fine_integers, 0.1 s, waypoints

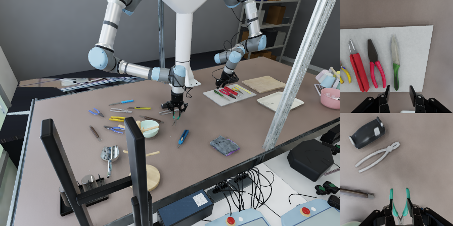R 542 -357 73, 0 0 -100, 63 78 0, 39. L 372 140 84, -34 1 -94, -3 -100 0, 50. Camera 1445 -870 789, -74 38 -56, 45 89 0
54237,-35677,7275,-10401,-29631,-64,3864,37244,14006,8413,-30872,427,5374,5018

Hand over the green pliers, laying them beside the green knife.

49708,-25912,8345,-5830,-30910,274,0,37315,14011,8471,-30855,432,5400,5024
